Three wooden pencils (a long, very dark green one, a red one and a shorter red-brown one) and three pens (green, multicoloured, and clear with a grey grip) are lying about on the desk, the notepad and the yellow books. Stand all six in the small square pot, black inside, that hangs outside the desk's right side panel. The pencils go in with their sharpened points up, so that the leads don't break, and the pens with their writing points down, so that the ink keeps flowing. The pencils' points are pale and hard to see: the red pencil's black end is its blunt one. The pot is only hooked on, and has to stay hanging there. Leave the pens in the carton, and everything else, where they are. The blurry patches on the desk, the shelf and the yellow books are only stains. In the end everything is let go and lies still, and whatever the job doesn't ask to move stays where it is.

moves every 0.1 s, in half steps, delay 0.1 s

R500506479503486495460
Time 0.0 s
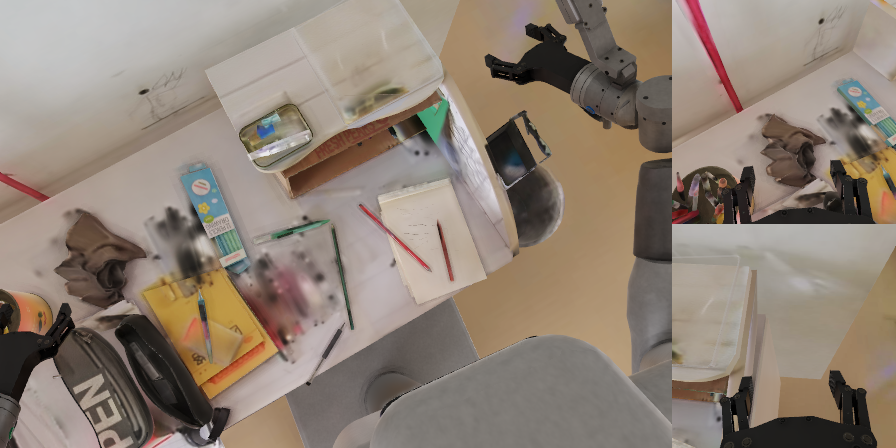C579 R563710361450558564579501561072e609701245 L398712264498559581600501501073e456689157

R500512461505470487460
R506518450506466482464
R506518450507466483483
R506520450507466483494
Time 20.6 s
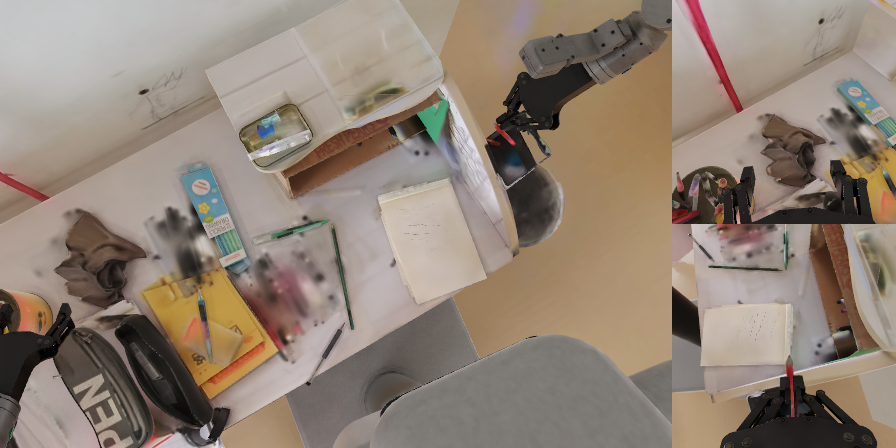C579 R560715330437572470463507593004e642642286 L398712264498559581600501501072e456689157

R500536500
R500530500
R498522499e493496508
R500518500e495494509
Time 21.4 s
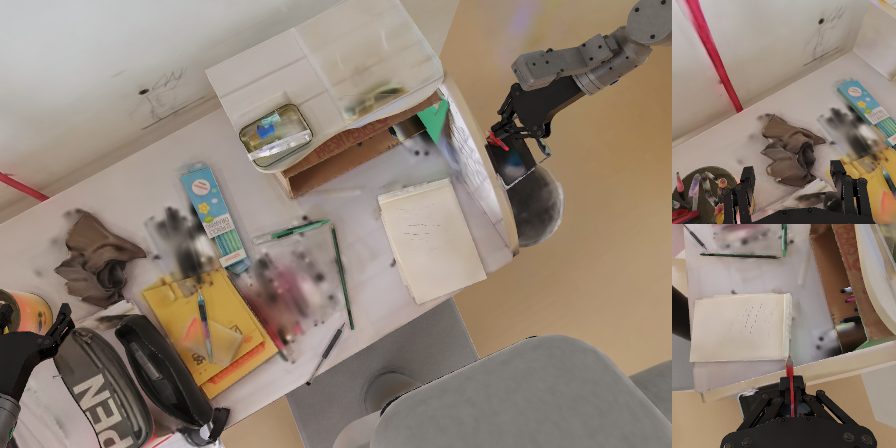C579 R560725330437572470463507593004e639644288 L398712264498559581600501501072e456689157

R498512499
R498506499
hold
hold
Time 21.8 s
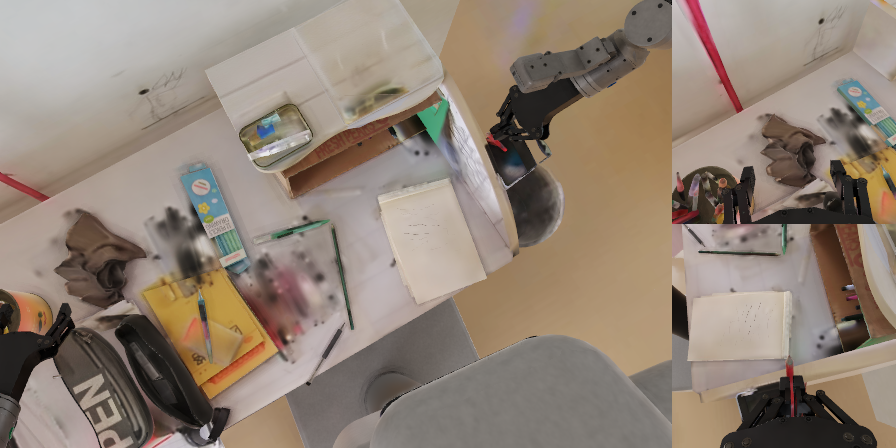C579 R561727330437572470463507593004e639645289 L398712264498559581600501501072e456689157

hold
R497500501500500500521
R498500499500500500521
R507470504502498501515
R517440507503496499500
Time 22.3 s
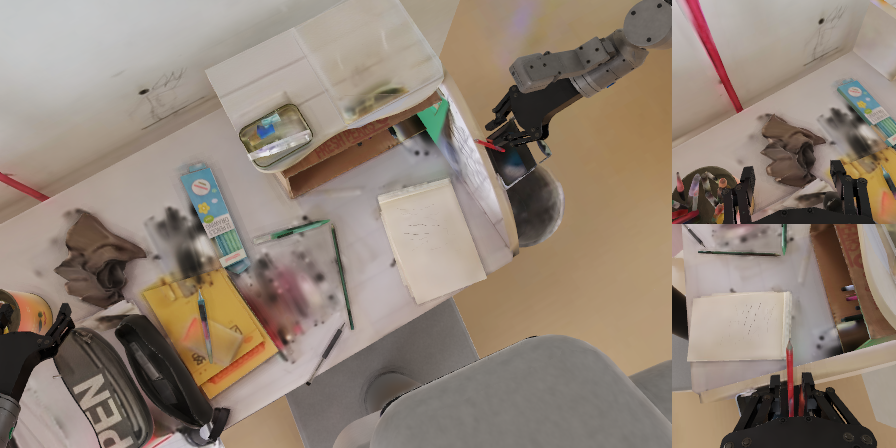C579 R561726330438572469463507592022e639644289 L398712264498559581600501501072e456689157

R494432499511484497500
R465440484517472494500
R447460472520466493500
R439476469520466493500
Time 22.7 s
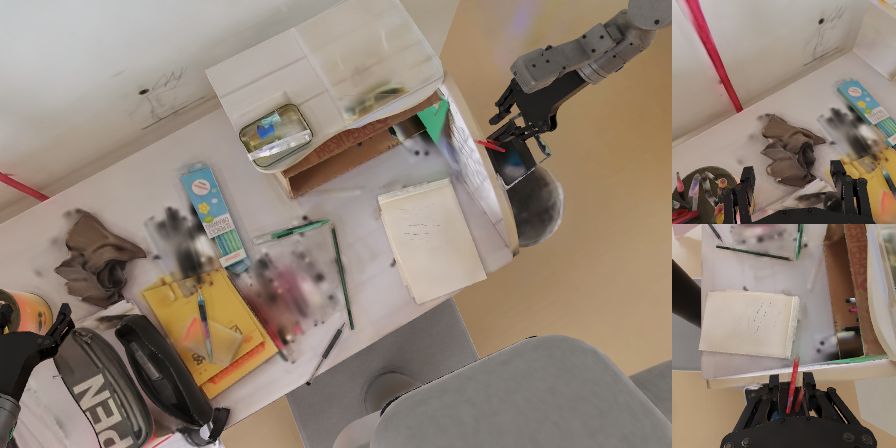C579 R558716328445577467450502587023e639641289 L398712264498559581600501501072e456689157

R438498467517468494500
R440514468517468494500
R445530468517470494500
R447536467515470495500e460498532
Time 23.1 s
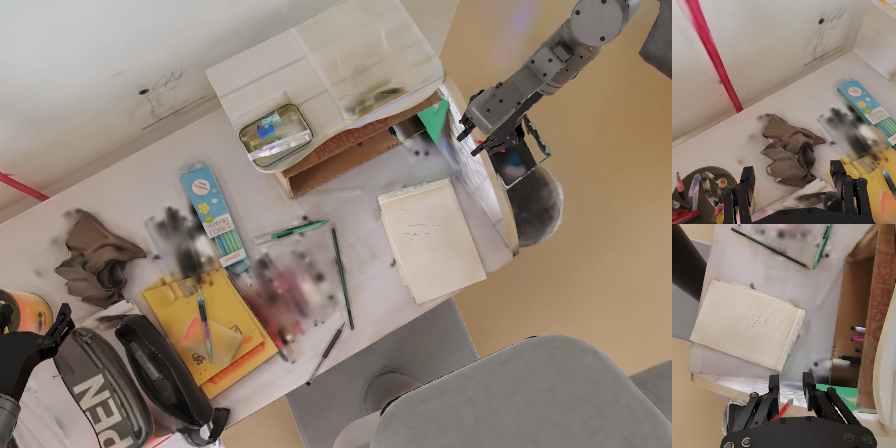C579 R547717322457584467432494573023e634642294 L398712264498559581600501501072e456689157

R452538467513472494500e458496533
R454538471516472493500
R451540469516472493500
R451540469513472494500
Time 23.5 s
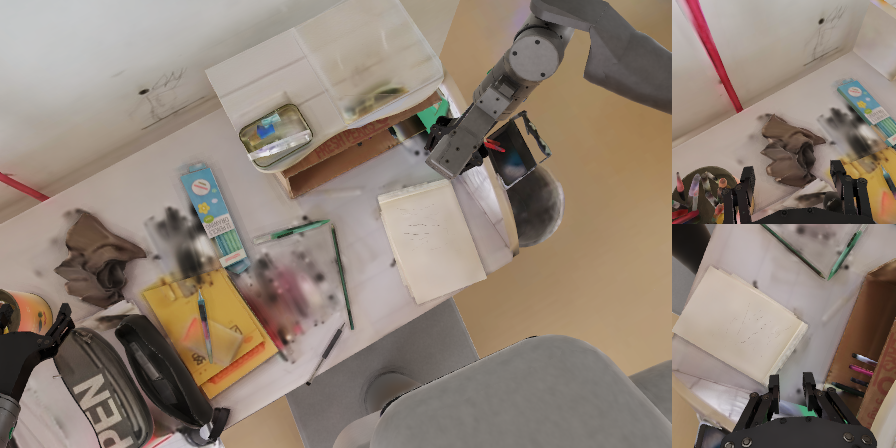C579 R537725317468590470418490556023e625643300 L398712264498559581600501501072e456689157

R451540469513472494500
R453542470516472493500
R452542467516472493500
R453542466513472494500e432502525
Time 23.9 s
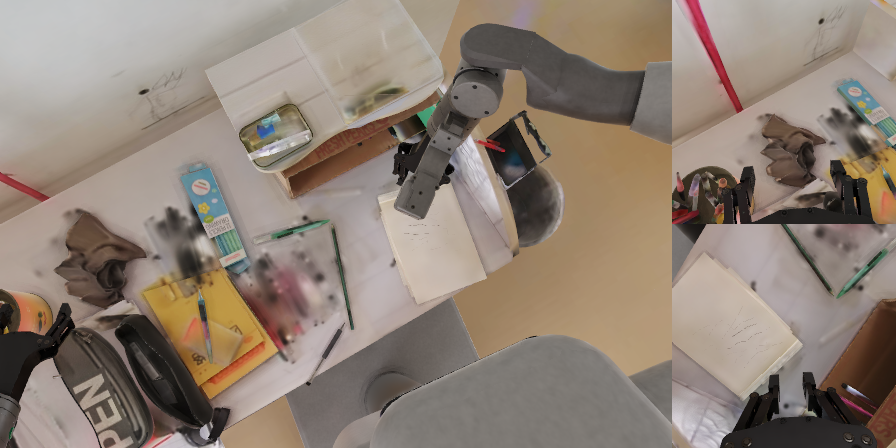C579 R528734311479595475408489537023e614646306 L398712264498559581600501501072e456689157

R454542468513472494500e427500522
R456542477516472493500
R453542473516474493500
R453542470514474492500
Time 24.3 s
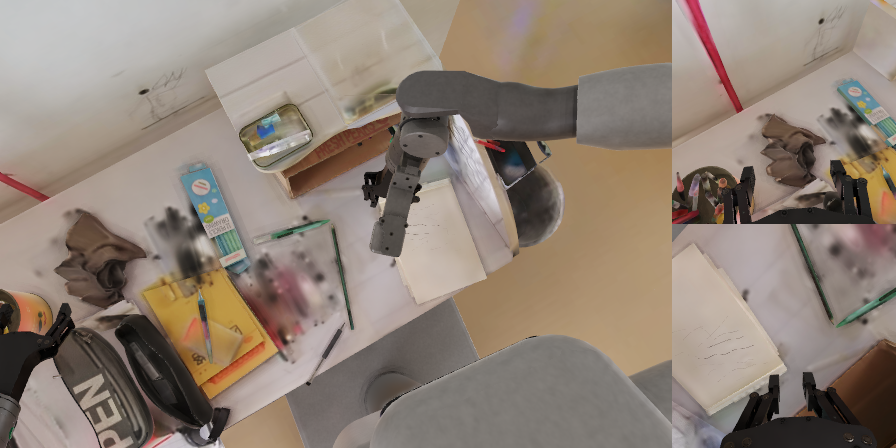C579 R518743306488598482402491516023e599647310 L398712264498559581600501501072e456689157

R455540469513474494500
R460538474513476494500
R466534478510480494500
R472528481509484496500e439498497
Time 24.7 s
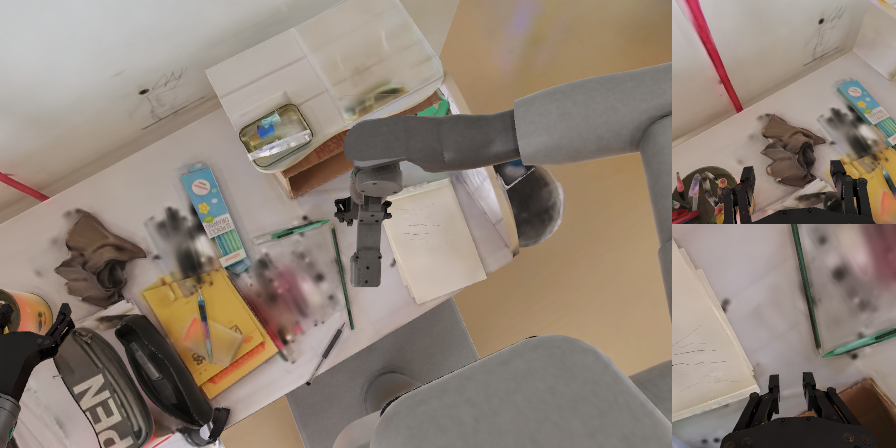C579 R509751301494599491400494498023e585651310 L398712264498559581600501501072e456689157

R479522485507486495500e449494496
R482518492507488495500
R483514493506490497500
R487514490504492498500
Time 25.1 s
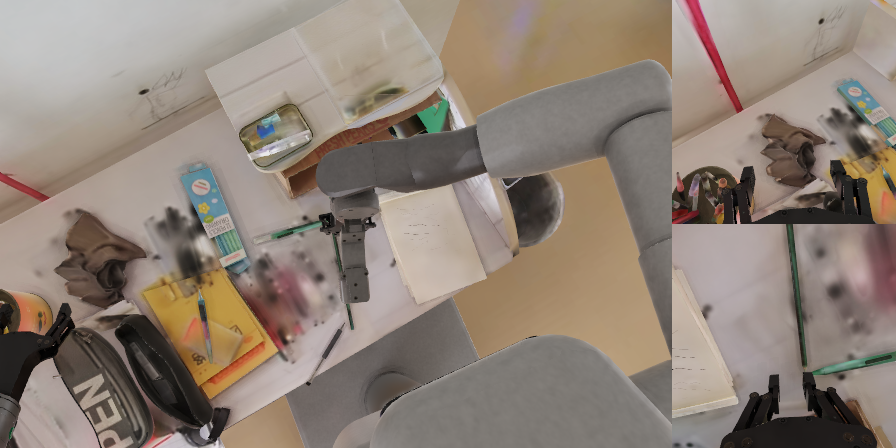C579 R504755298498600496401497488023e575651310 L398712264498559581600501501072e456689157

R491510492504494498500
R493510496504494498500
R493508496e479492497
R496508495501496498500e480492498
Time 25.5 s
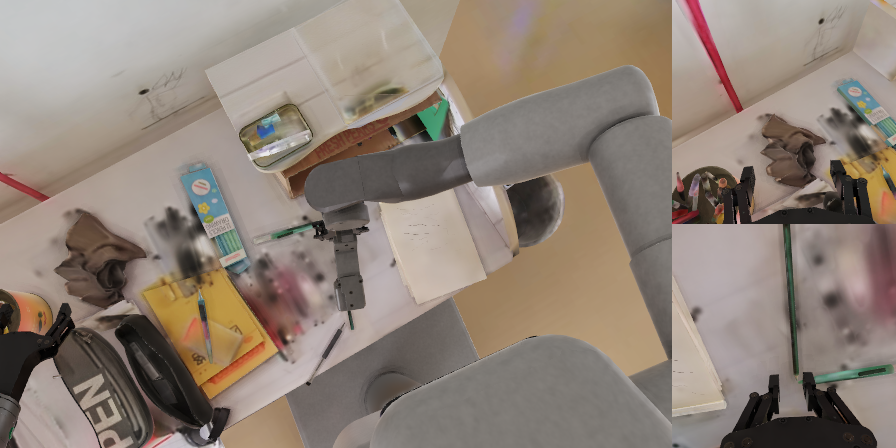C579 R502758296499600498401499483023e571652309 L398712264498559581600501501072e456689157

R495504501
R494504499503496499500
R494506499
R497508498
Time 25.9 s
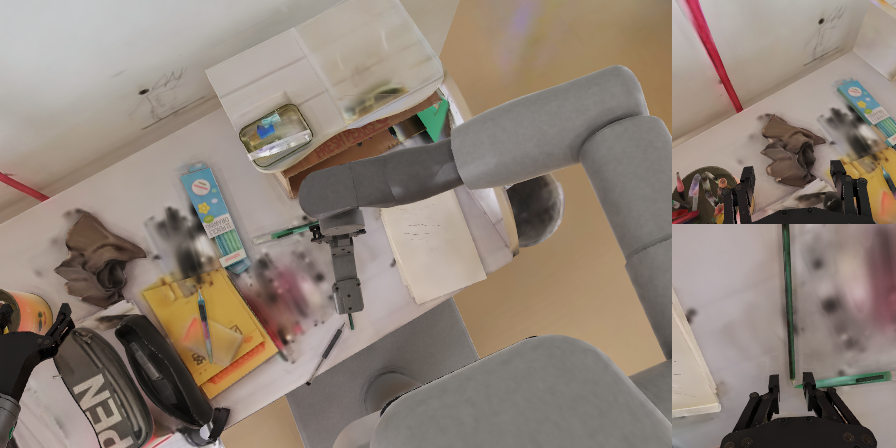C579 R501759296500600499402500481023e569651308 L398712264498559581600501501072e456689157

R500506500
hold
hold
hold
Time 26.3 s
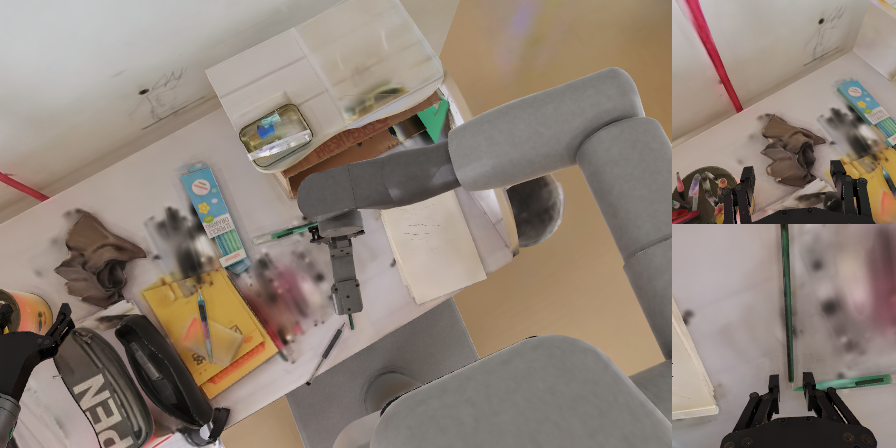C579 R501759296500600499402500480023e568652308 L398712264498559581600501501072e456689157

R498508499501500498489
R498516499503500499489
R499520497500500500493
R501520498
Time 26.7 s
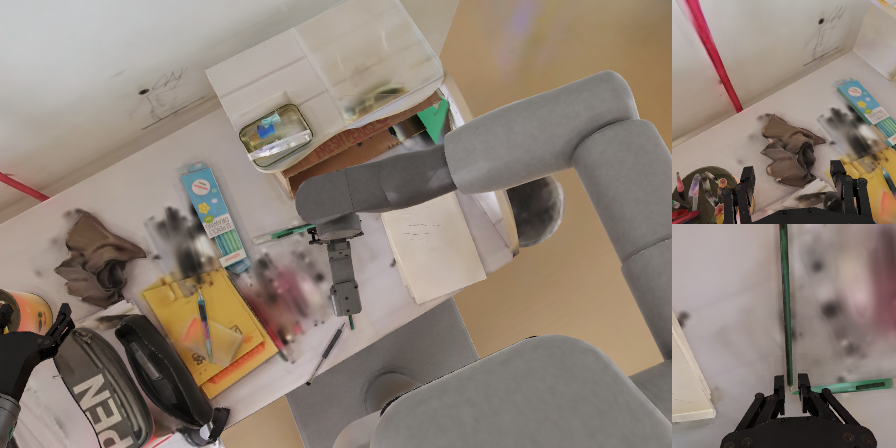C579 R500761296500600500402500480013e567653307 L398712264498559581600501501072e456689157

R501516498
R501514498
R498514499
R500514500
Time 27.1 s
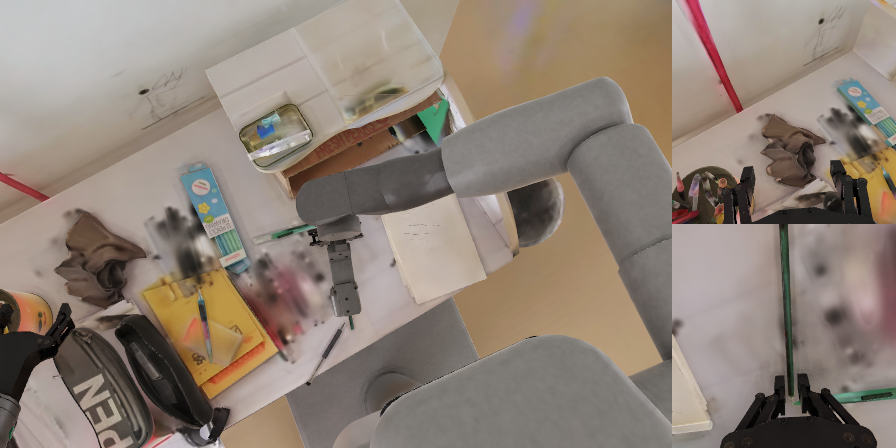C579 R500765295500600500402500480013e566655306 L398712264498559581600501501072e456689157

R501512498
R501506498
hold
hold
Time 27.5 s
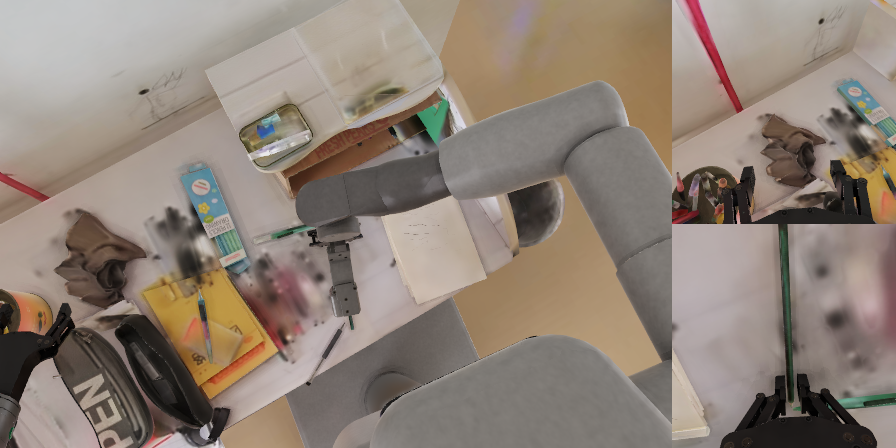C579 R500766295500600500402500480012e566656306 L398712264498559581600501501072e456689157

hold
R501502498500500500488
R501504498500500500488
hold
hold
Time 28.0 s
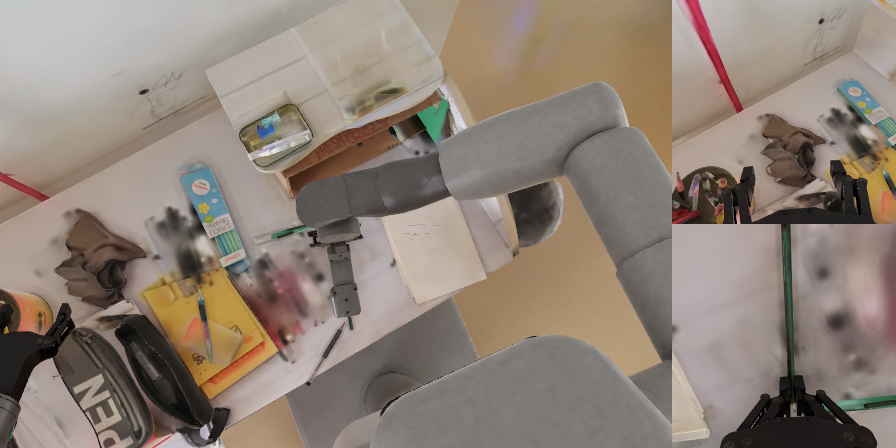C579 R500767295500600500402500480004e566655306 L398712264498559581600501501072e456689157

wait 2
R500484500
R500466500
R515442514507488508496
R529430526513478517496
R541434529514474520496
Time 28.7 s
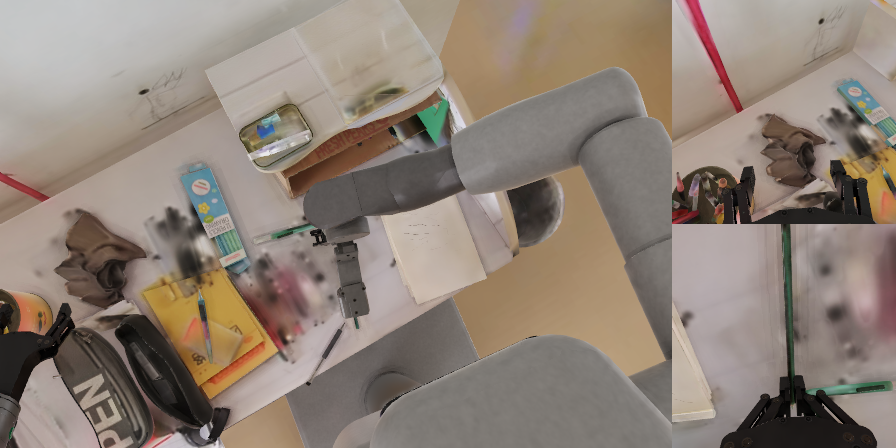C579 R502759296496600503403497474004e571650308 L398712264498559581600501501072e456689157

R542440527513472521496
R546442524514472520496
R546442524514474520496e600460503
R544444523511474520496e605464494
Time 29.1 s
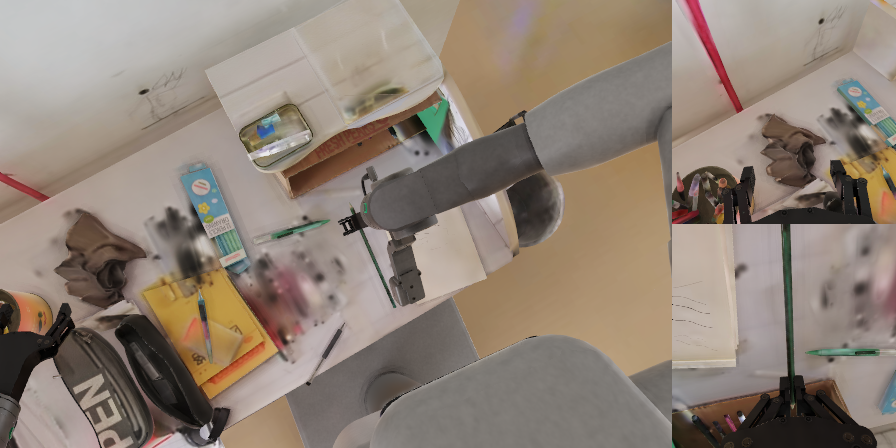C579 R510748302479597511412486454004e589639312 L398712264498559581600501501072e456689157

R544444523511474520496
R545444526514474520496
R546444524514474520496
R546444524513474521496
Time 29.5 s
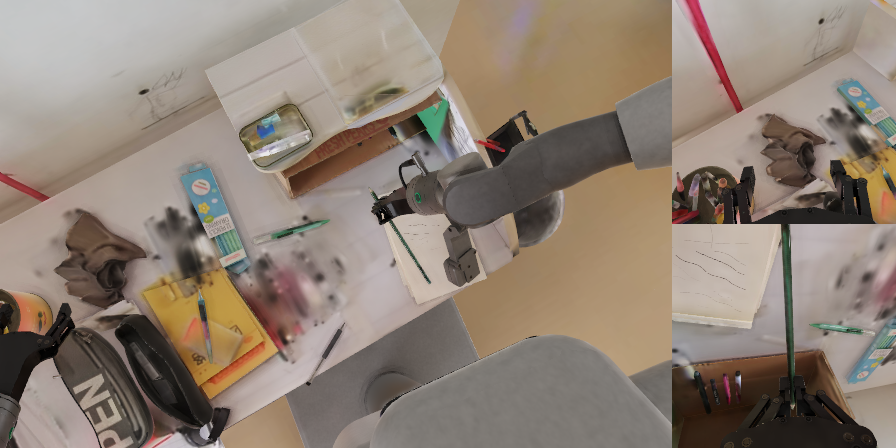C579 R519737306462591514427479435004e610632309 L398712264498559581600501501072e456689157

R545444526513474521496
R545446526514476520496
R542446527514476520496e602506425
R542446527511476520496e595516416
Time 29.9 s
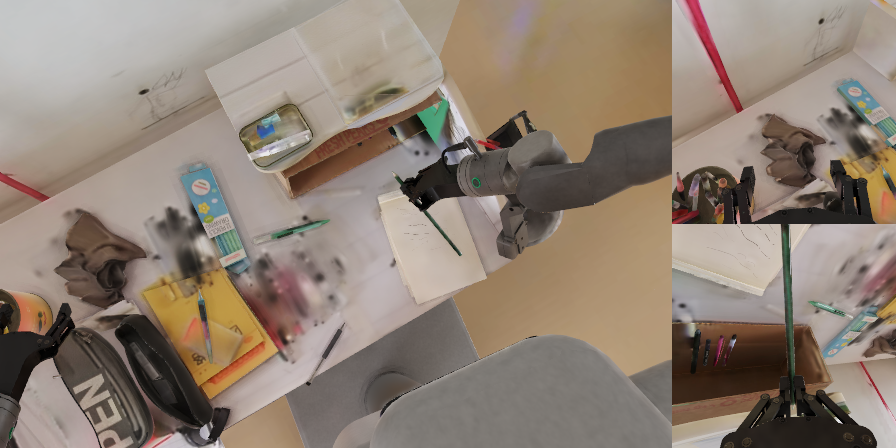C579 R527726311445583512447477419004e630628298 L398712264498559581600501501072e456689157

R544444528511478520496
R545444531514478520496
R543444534515478522496
R544448535515476522496
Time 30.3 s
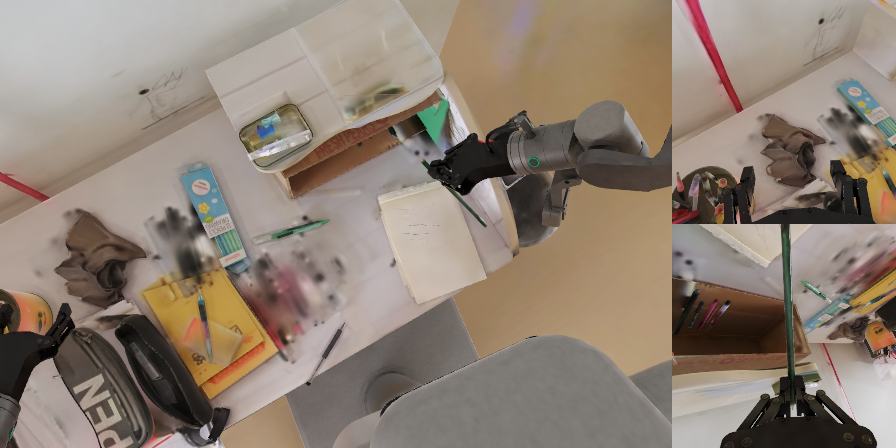C579 R535715315431573506468478408004e646630282 L398712264498559581600501501072e456689157

R545450533515476522496
R544458535515478522496
R544464535516478521496
R545480533516476521496
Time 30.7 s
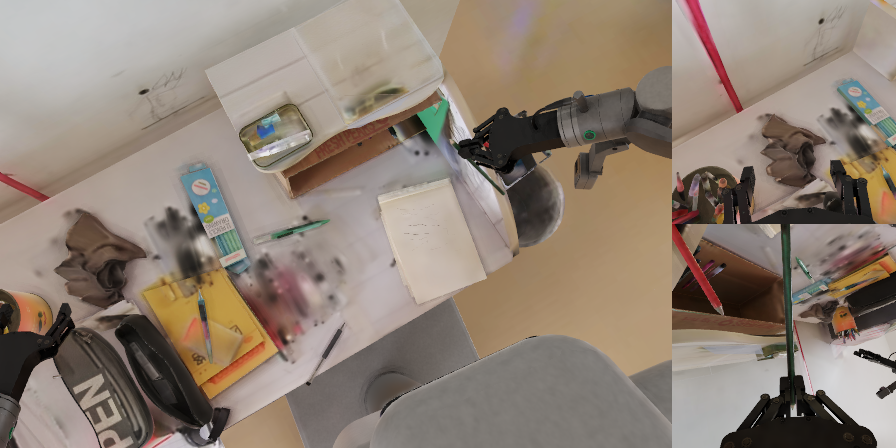C579 R544706319420560498491484402004e651632273 L398712264498559581600501501072e456689157

R544490535516476521496
R547510530512476519496
R546518529512474519496
R537536524511480513496
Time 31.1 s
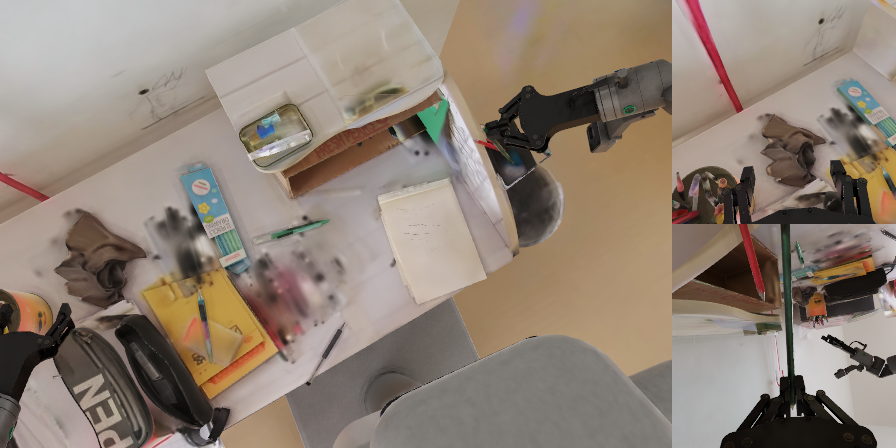C579 R553704325413547487513495401004e649632276 L398712264498559581600501501072e456689157

R528548519508488507496e473516542
R517548507502494504496e479520527
R506542506
R503536502
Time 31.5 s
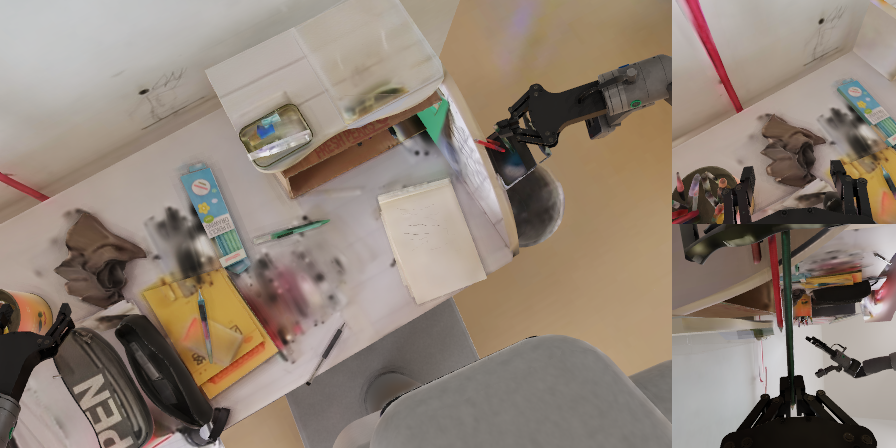C579 R558713327411543481521501402004e644634284 L398712264498559581600501501072e456689157

R501530503
R501526503
R500520504
R500514504
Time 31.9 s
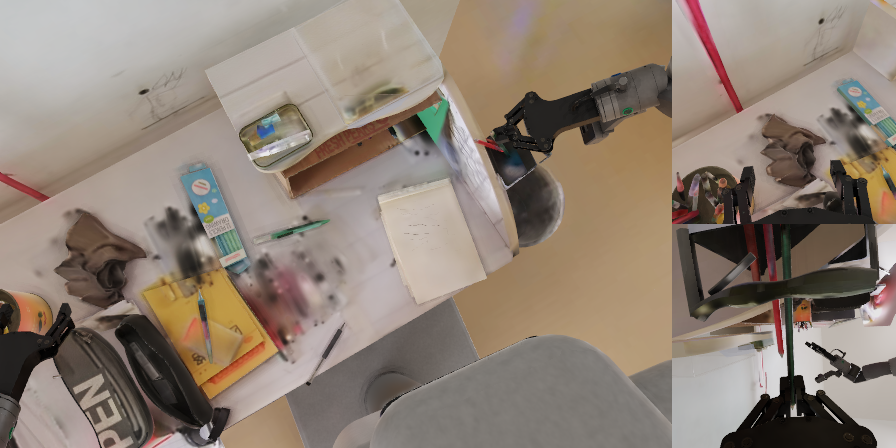C579 R558719328412542481521500402004e642635287 L398712264498559581600501501072e456689157

R499512502
R498512503
R500512504
R500512504
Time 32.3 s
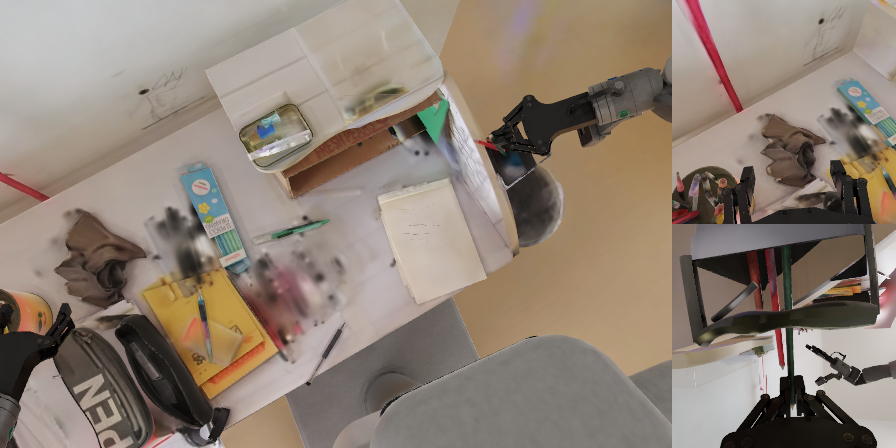C579 R559722328412543481521500402004e640637289 L398712264498559581600501501072e456689157

R498506503
hold
R498498503
R498498503
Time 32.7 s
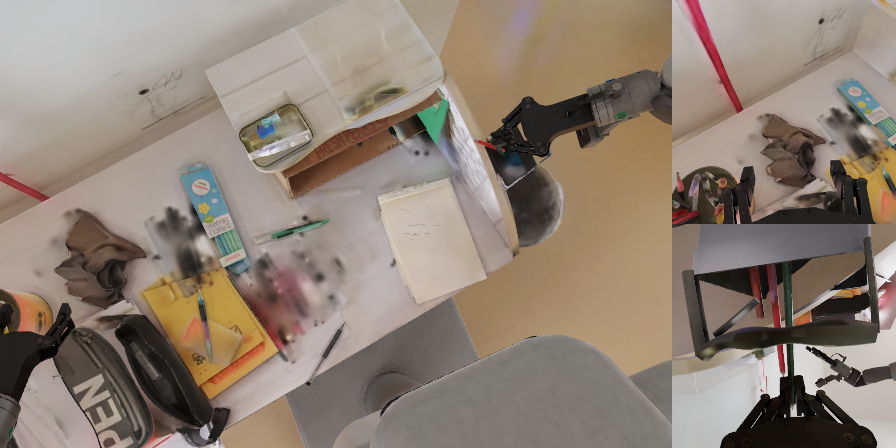C579 R559724328412543481521500402004e640637289 L398712264498559581600501501072e456689157

R498498503
R499498502
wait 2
R499498502500500500520
R500498500500500500520
R513470501497502498515
R528442500494506499500
R506432490488518497500
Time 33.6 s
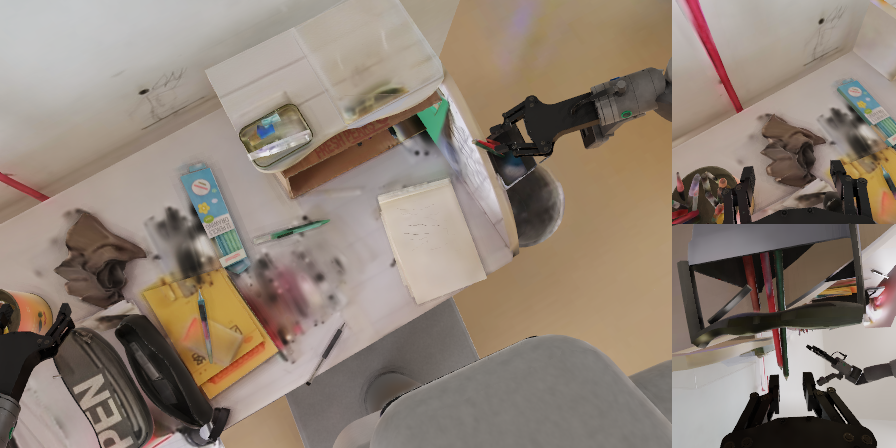C579 R560720327412543481520498402022e642636286 L398712264498559581600501501072e456689157

R478440474480526495500
R458454461479526497500
R453468461479526497500
R451488457477526496500
